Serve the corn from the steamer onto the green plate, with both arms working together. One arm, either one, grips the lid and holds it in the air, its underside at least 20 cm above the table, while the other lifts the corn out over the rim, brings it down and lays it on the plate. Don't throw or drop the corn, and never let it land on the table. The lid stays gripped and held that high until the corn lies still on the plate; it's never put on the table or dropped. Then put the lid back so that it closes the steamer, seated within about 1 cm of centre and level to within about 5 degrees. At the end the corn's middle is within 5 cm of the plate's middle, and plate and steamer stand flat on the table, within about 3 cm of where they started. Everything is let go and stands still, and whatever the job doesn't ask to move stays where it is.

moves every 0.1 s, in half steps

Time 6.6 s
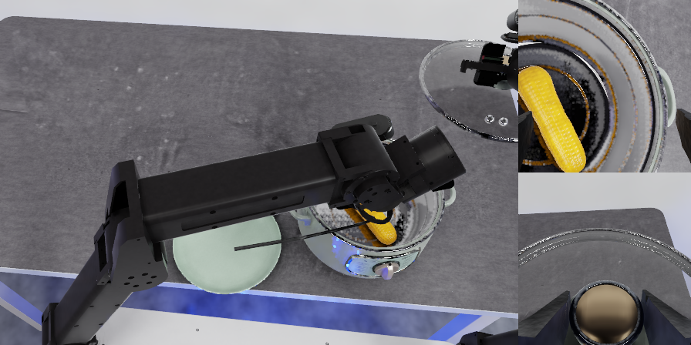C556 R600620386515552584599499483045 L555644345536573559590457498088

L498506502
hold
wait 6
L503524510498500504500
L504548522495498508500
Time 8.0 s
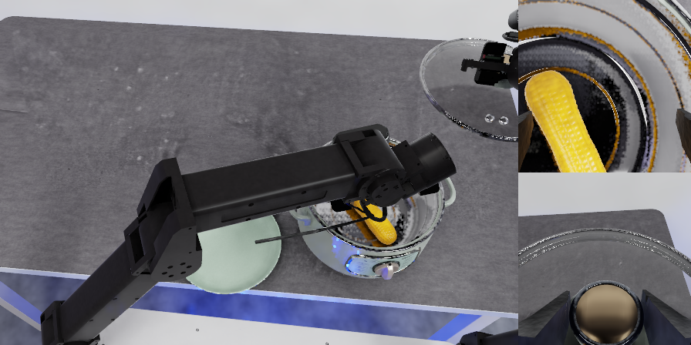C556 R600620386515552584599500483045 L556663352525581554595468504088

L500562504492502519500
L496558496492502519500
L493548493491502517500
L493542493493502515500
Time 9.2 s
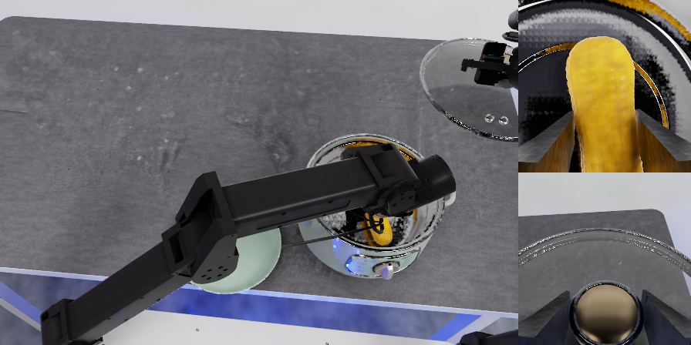C556 R600620386515552584599500483045 L555679352512588547599484505036

L498498498500500500464
L500498500500500500464
hold
hold
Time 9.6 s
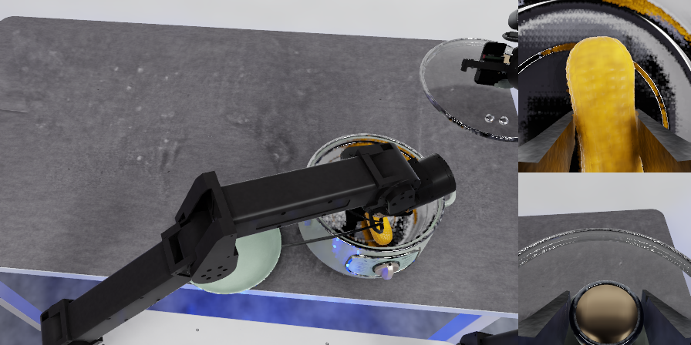C556 R600620386515552584599500483045 L555678352512588547599484505036

hold
hold
L502480502503500494490
L504458504507500487490
L508424505512500477490
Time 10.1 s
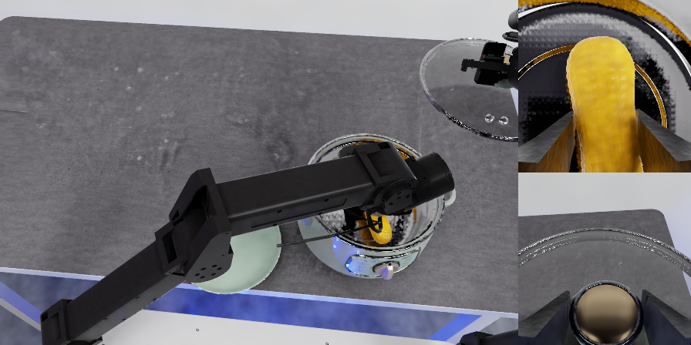C556 R600620386515552584599500483045 L555675352515587548598481505036

L513404509515500471490
L505384506517500468490
L494374505519502468490
L451390494514502479490
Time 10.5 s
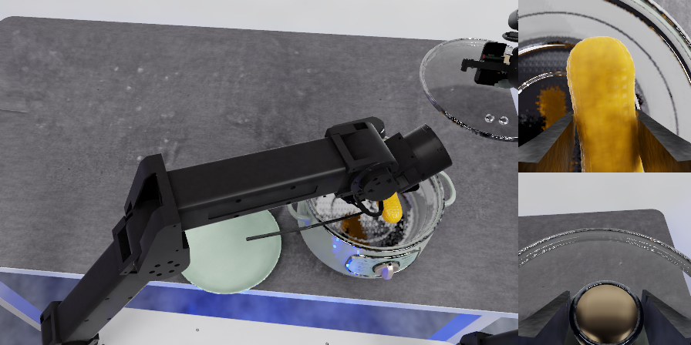C556 R600620386515552584599500483045 L553654351530578555593463502036

L415414489507504489490
L384454486500504504490
L372480483495506512490
L370498477492508519490
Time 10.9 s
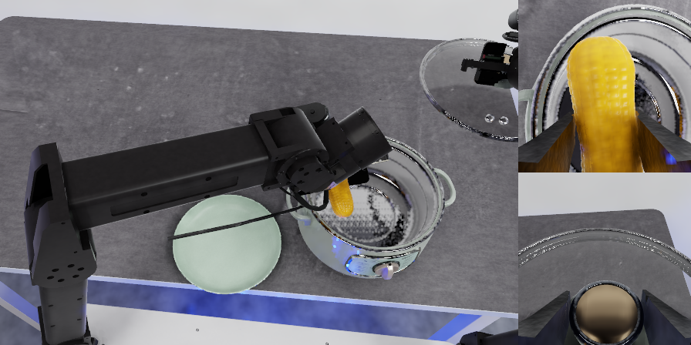C556 R600620386515552584599500483045 L530646348527579554594467501036

L367504475492508519490
L372524477492506519490
L375542477491506517490
L392566479491506515490
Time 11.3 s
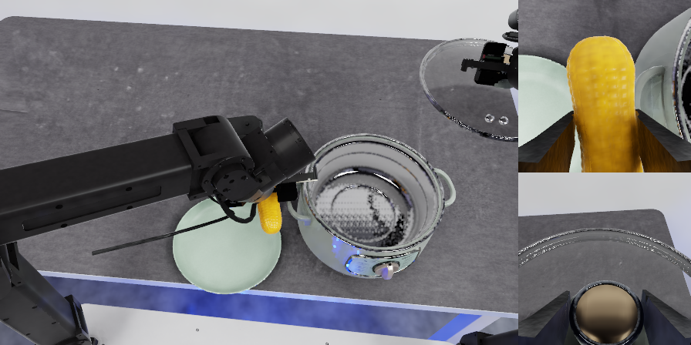C556 R600620386515552584599500483045 L504654344517586549598480500036

L408578484495508510490
L437580489497506506490
L457574494498506502490
L476556498502504498490
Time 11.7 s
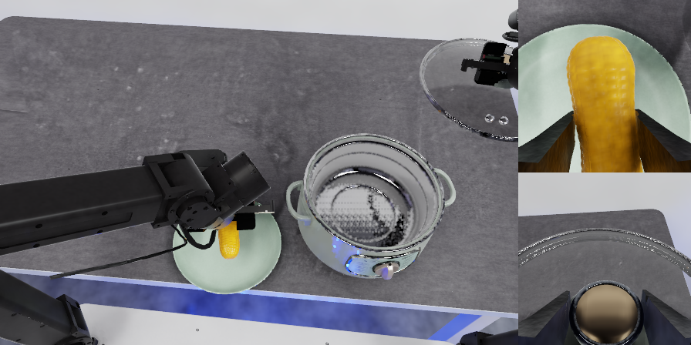C556 R600620386515552584599500483045 L489671341511589545599488499036

L486540501502504498490
L498514504
L504500504
L506494501
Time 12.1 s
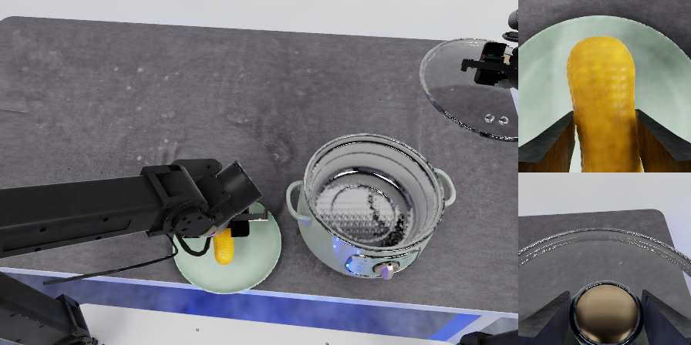C556 R600620386515552584599500483045 L488675341511589545599489498036

L504494502
L504494502
L504494502
L504496502
hold
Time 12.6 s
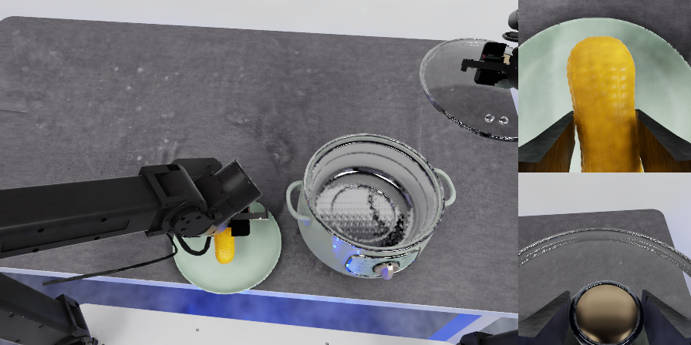C556 R600620386515552584599500483045 L488674341513588545599487497036

hold
hold
L500522500
L500546500
L500554502
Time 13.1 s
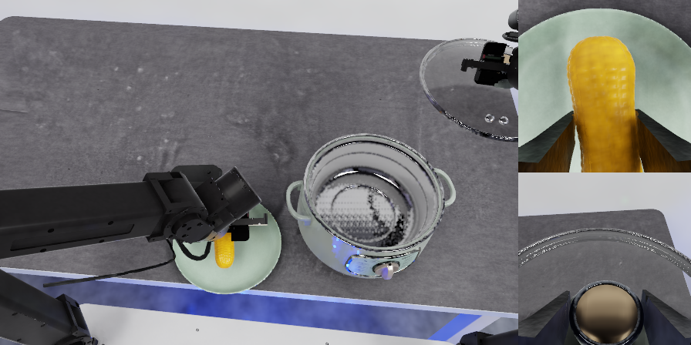C556 R600620386515552584599500483045 L488680341512589545599488497036

L502546504
L504538504
L504534502
L502526502
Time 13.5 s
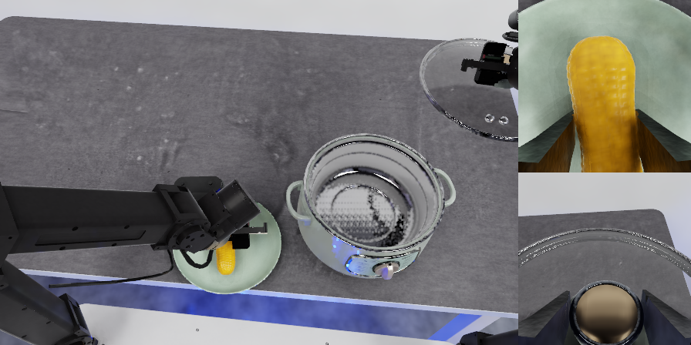C556 R600620386515552584599500483045 L488687341513588545599487497036

L502520500
L502510500500500500518
L502504500500500500518
L500500500500500500515
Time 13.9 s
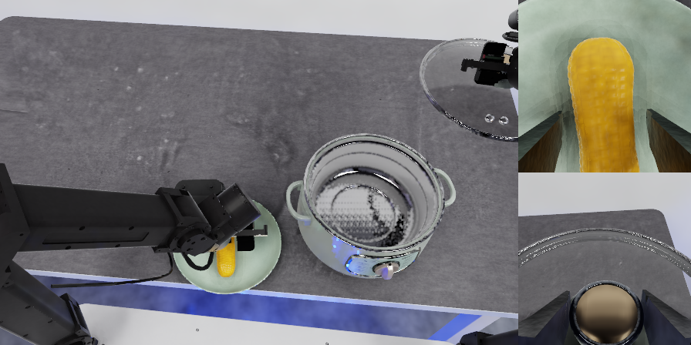C556 R600620386515552584599500483045 L488689341513588545599487497052

hold
hold
hold
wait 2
R477500484500492500490 L499476494
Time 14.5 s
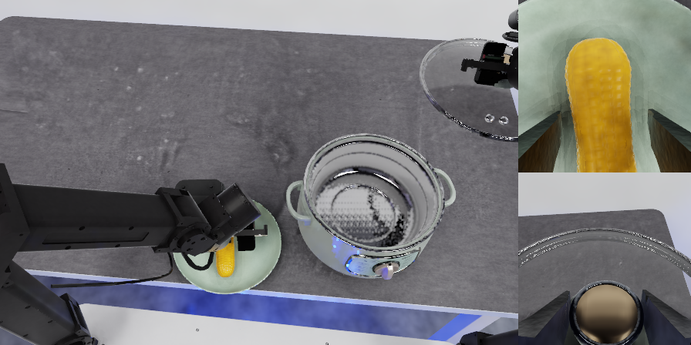C556 R600620386515552584599500483045 L488688341513588545599487497053

R453500470500486500490 L497452490
R426500452500476498490 L491422485
R409502442500470500490 L480410480
R402506434498466500490 L470414477
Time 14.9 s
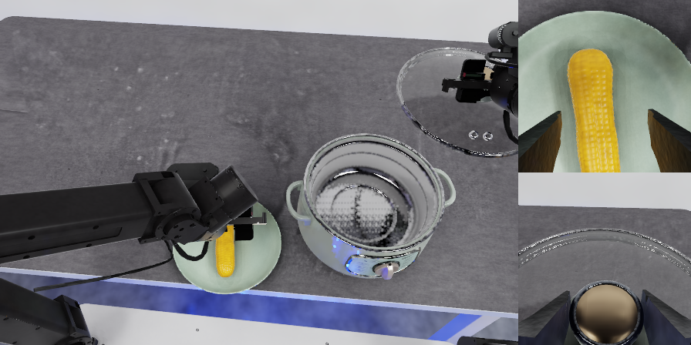C556 R585619377502551586600500498045 L488672339515588546599485496053

R400506432498466498490 L464426477
R402506432498468498490 L466446481
R404506434498468498490 L473458484
R412506439498470498490 L481480492
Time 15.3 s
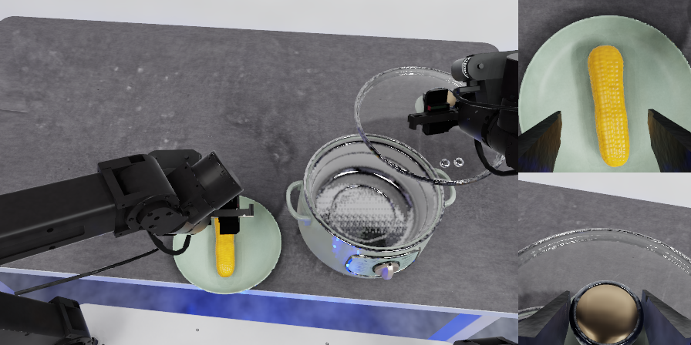C556 R568619366485550585598500517045 L483662336514588545599486496053

R421508443498474498490 L490494497
R434508452498478498490 L496500500
R446508459498482498490
R461508469498488498490
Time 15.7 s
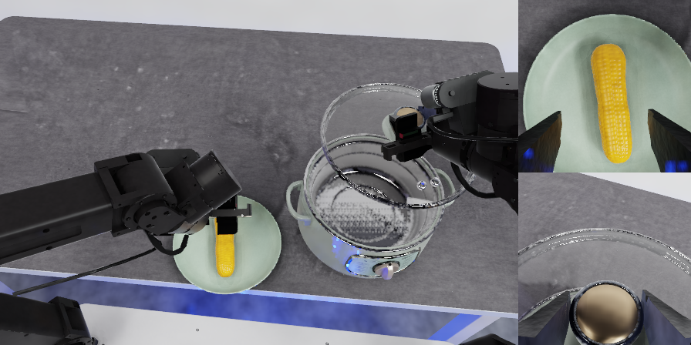C556 R553619355470550581594500535045 L482662335514588545599487496053

R470506475498492498490
R485506487
R497506494
R504506500
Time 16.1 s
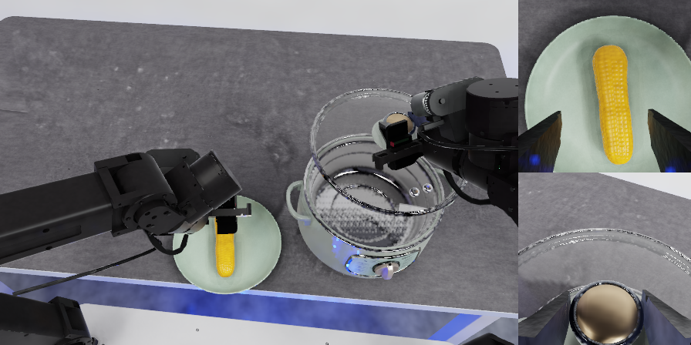C556 R550619353467551580592499538045 L482661336513588545599487497053

R504506498
R502506498
R502506498
R502504498
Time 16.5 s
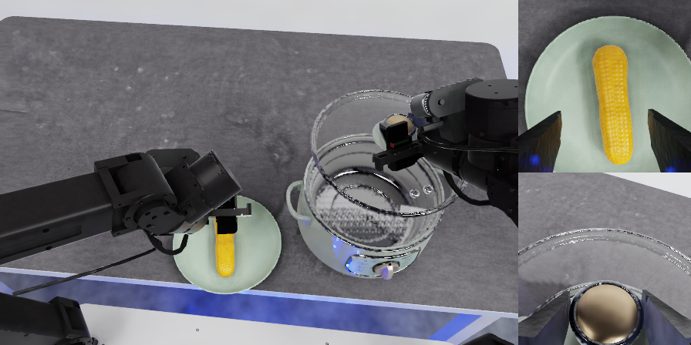C556 R550620353468551580593499538045 L482661336513588545599487497053

hold
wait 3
R500528500
R500554500
R500566502
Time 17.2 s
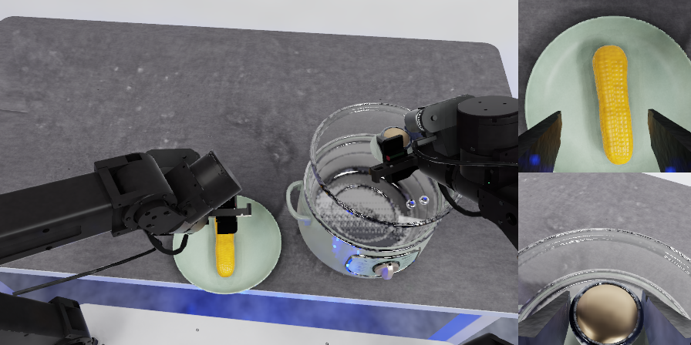C556 R550628352468553579593499538045 L482661336513588545599487497053

R498560504
R497548506506500503490
R497544506
R499536506
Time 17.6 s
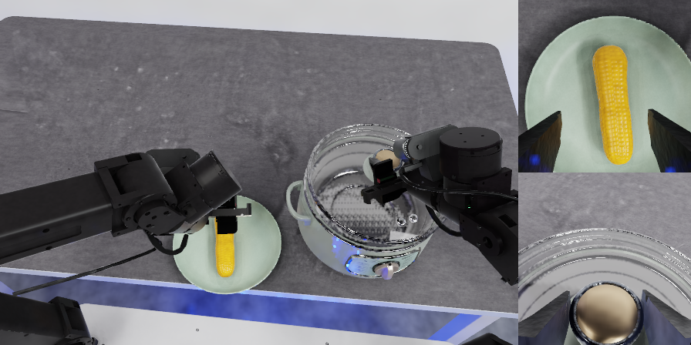C556 R550640352468553579593500537045 L482661336513588545599487497053

R499530506
R498524504
R498520504
R498514504
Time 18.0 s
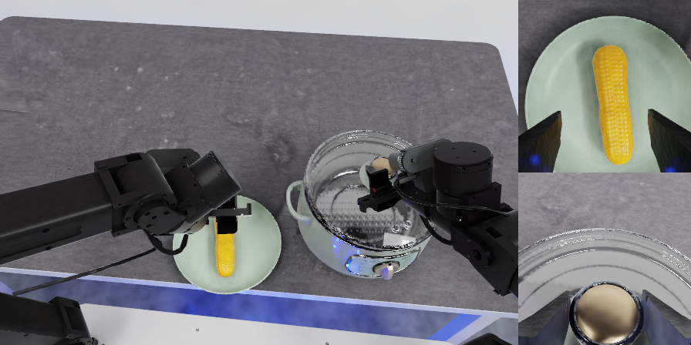C556 R550645353468550580593499537045 L482661336513588545599487497053

R498518502
R500516500496500500527
R502514498496500498527
R502514496494500499522
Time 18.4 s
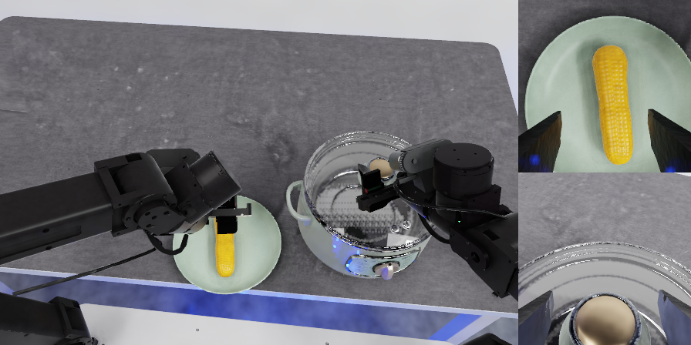C556 R549643354467547582593500538069 L482661336513588545599487497053

R505524493492500497500
R505526492490500497500
R503528490490500495500
R503524492490500497500
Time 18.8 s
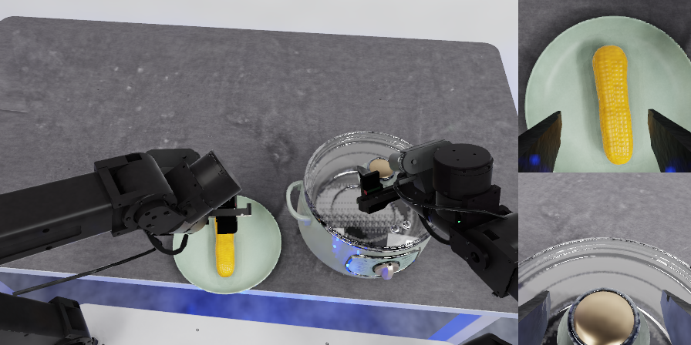C556 R550645353467549581593500537071 L482661336513588545599487497053

R501516494494500497500
R502508498
hold
hold
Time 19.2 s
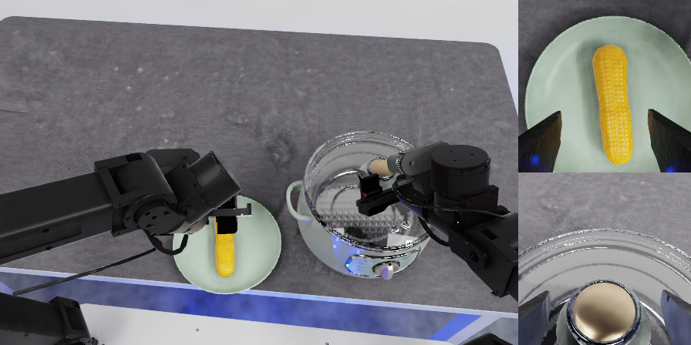C556 R550646353468551580593500538071 L482661336513588545599487497053

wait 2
R508490477500500500507
R516482456500500500507
R521476444500500500510
R523480442498500500508
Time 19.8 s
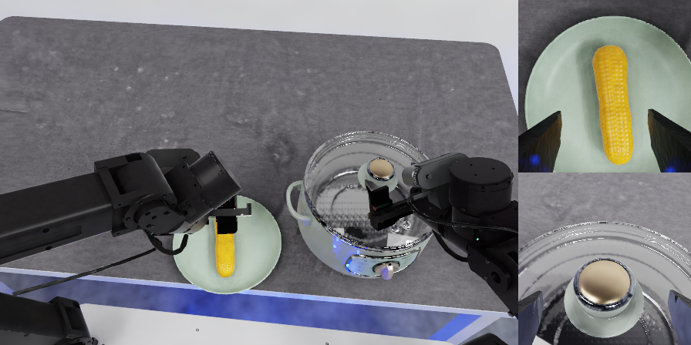C556 R553642345468550581593499537083 L482661336513588545599487497053

R520484450498500500507
R515486461
R508492477
R503496492
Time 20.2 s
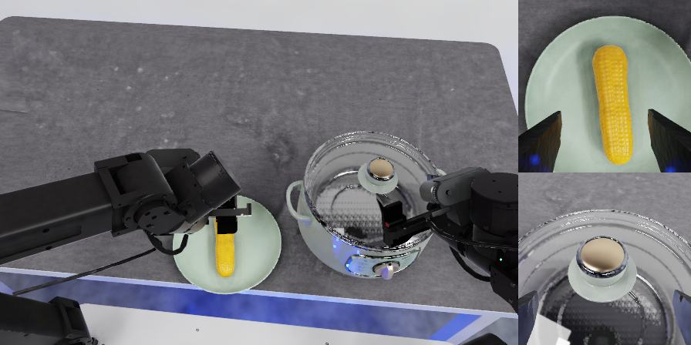C556 R556640339468550580593500537087 L482661336513588545599487497053

hold
R498496498
R498496500
R498496500
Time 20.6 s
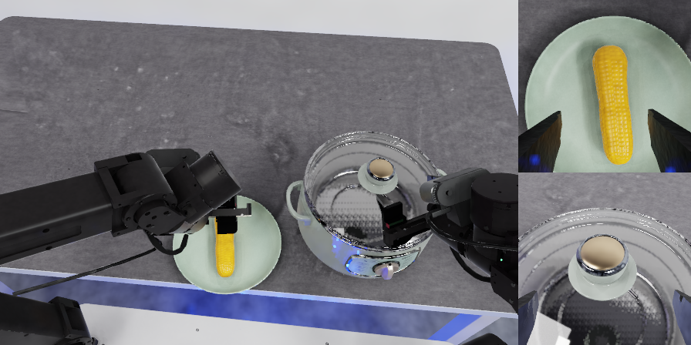C556 R556641338468551580593500537087 L482661336513588545599487497053

R498496500
hold
hold
hold
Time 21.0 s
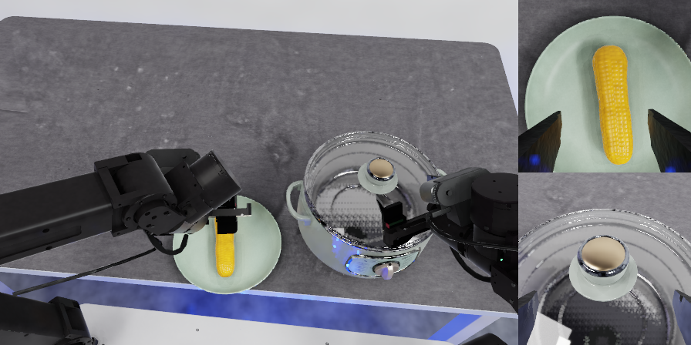C556 R556640338468550580593500537087 L482661336513588545599487497053

hold
hold
hold
hold
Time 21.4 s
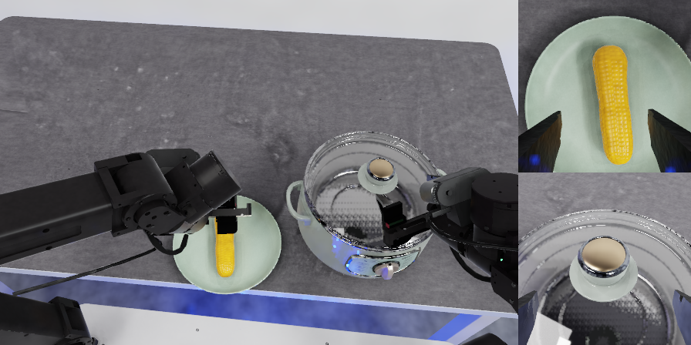C556 R556640338468550580593500538087 L482661336513588545599487497053

done
